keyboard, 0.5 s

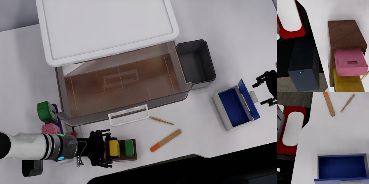R 358 826 234, -31 95 -11, -33 0 94, 49. L -73 823 75, 65 76 5, -9 1 100, 44. Camera 978, 0 96 28, 100 0 0

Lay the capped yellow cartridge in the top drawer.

L> r29 x44
